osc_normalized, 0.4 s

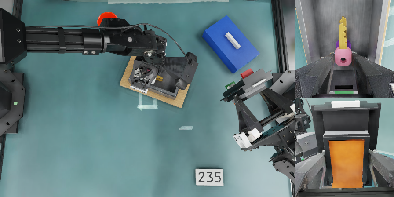R -20 -221 222, 86 50 1, 50 -86 -2, 48. L 84 -6 46, 0 -1 -100, -93 37 -1, 19. Camera -149 -7 769, 21 1 -98, 0 -100 -1

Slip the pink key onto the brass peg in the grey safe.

[0.000, 0.000, 0.000, 0.000, 0.000, 0.000, 0.85, 0.000, -0.005, -0.040, 0.021, 0.001, 0.003, 1.00]
